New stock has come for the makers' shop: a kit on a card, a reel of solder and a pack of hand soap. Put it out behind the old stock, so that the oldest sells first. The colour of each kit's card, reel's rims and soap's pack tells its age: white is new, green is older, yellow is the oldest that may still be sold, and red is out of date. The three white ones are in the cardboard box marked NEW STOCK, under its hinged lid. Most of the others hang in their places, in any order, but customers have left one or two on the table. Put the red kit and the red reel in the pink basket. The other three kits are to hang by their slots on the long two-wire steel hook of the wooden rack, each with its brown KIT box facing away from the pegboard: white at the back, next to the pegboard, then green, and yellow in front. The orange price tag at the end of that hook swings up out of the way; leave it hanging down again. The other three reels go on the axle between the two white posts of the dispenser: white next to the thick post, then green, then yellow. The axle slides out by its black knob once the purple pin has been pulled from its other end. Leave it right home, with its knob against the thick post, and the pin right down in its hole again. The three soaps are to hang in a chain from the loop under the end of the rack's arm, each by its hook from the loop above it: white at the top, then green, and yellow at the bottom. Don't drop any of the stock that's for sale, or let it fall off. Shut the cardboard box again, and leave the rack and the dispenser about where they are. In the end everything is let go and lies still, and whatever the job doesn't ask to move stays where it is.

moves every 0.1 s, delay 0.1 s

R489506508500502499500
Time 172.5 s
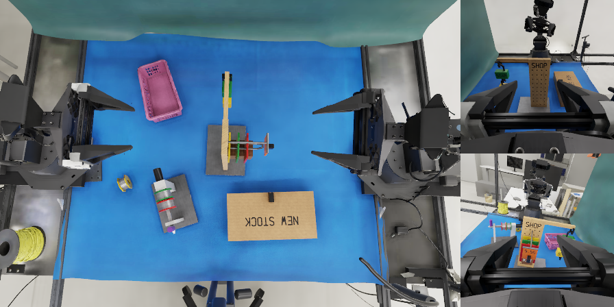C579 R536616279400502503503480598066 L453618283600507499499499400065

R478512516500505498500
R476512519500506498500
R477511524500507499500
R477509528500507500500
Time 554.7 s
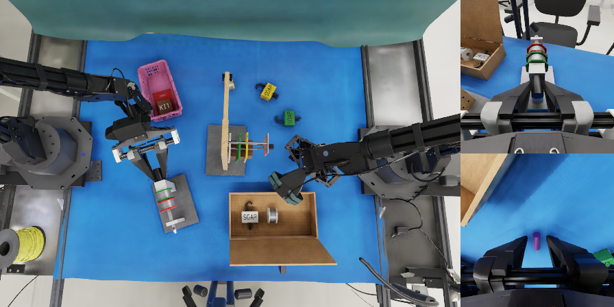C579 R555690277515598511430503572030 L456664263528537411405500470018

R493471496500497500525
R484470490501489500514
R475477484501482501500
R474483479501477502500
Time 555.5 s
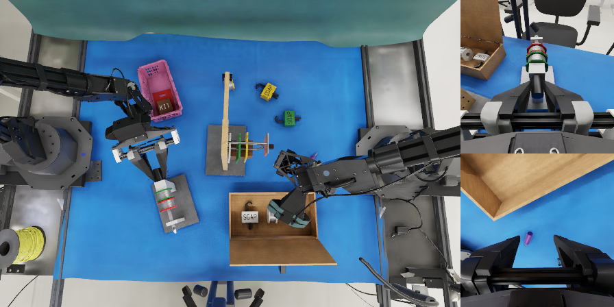C579 R544678268508598519408500540055 L456664263528537411405500470018

R467479476499480504500
R471482481499485504500
R467483484498488505500
R463485485497489505500
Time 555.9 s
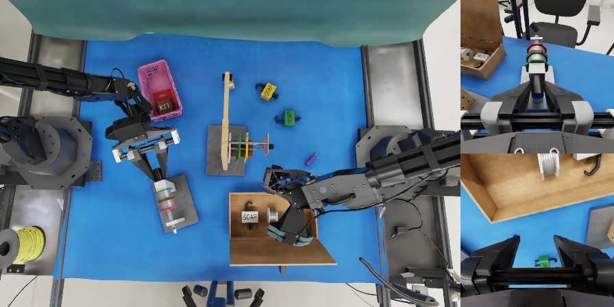C579 R534672262500598518402496521055 L456664263528537411405500470018

R458485486496489506500
R469488490497493505500
R467489493497494505500
R461489494496493506500
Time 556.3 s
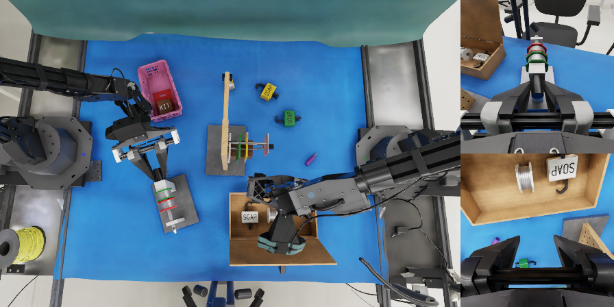C579 R524669259493599515401492510055 L456664263528537411405500470018

R455488495495492507500
R466489497496495506500
R466488496496495507500
R462487495496494508500
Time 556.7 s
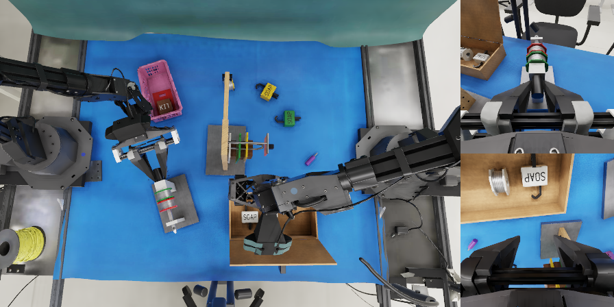C579 R512666258486599510401486501055 L456664263528537411405500470018

R455486494495492509500
R466488496496495507500
R466487495496494508500
R461484492496493509500
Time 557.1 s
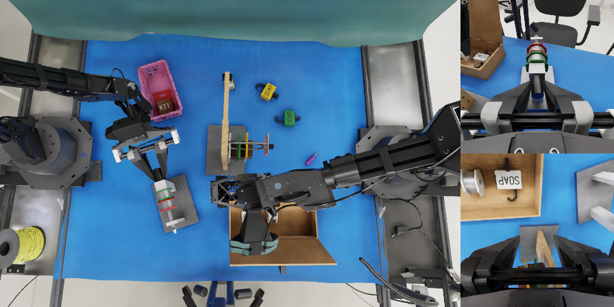C579 R500664257478597505403479493055 L456664263528537411405500470018

R455482490495491511500
R467486492496494508500
R467485492496494508500
R462483489495493510500
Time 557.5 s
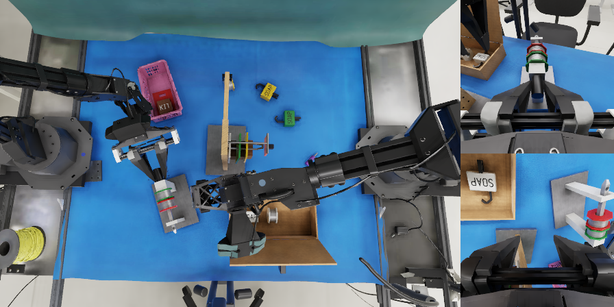C579 R489661254470595499406470485055 L456664263528537411405500470018

R458483488494492511500
R467484491495494509500
R471485493496496508500
R473485494497496508500
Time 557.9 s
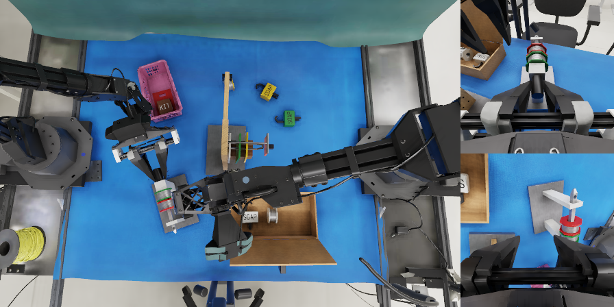C579 R478659251463592492410462478055 L456664263528537411405500470018

R474486494497496508500
R477487495497497507500
R480487496497498506500
R483486498497499506500
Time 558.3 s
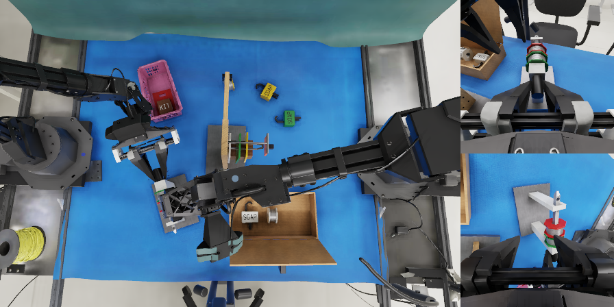C579 R472658250458590488414456474055 L456664263528537411405500470018

R485487498498499505500
R486487497498499505500
R486487497498499505500
R487487496497499505500
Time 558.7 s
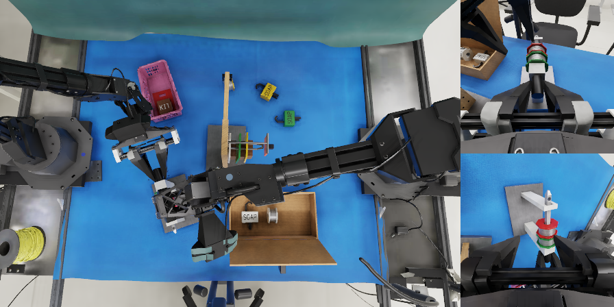C579 R469657249456589487416454473055 L456664263528537411405500470018

R489487498498499504500
R492488498498500503500
R494488499498500503500
R495488499498500503500
